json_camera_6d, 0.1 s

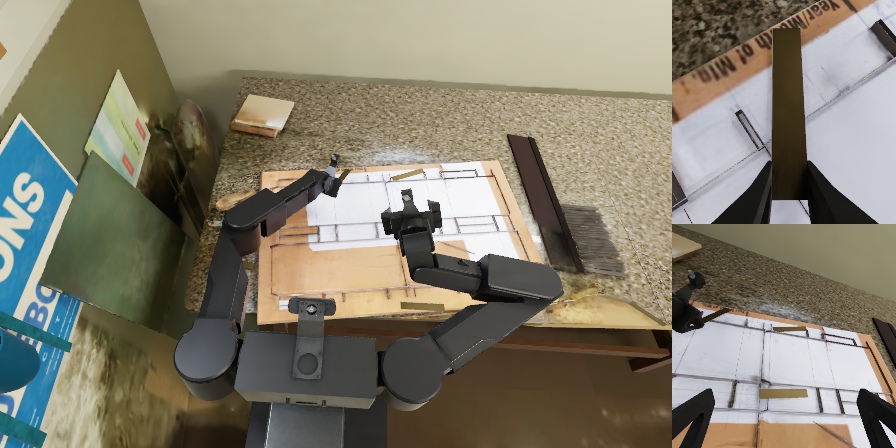R 194 -44 996, 5 -55 83, 96 -19 -19, 99. L -8 -132 1367, 30 6 95, 87 38 -30, 23. Camera 1088, 2 -56 -83
{"right": {"position": [0.194, -0.044, 0.996], "rotation": [-0.259, -0.813, -0.521, 0.964, -0.187, -0.188], "gripper": 0.099}, "left": {"position": [-0.008, -0.132, 1.367], "rotation": [0.380, -0.923, -0.061, 0.874, 0.380, -0.304], "gripper": 0.023}}

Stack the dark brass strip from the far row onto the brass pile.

{"right": {"position": [0.194, -0.044, 0.996], "rotation": [-0.259, -0.813, -0.521, 0.964, -0.187, -0.187], "gripper": 0.099}, "left": {"position": [-0.007, -0.140, 1.354], "rotation": [0.381, -0.923, -0.063, 0.873, 0.381, -0.304], "gripper": 0.012}}
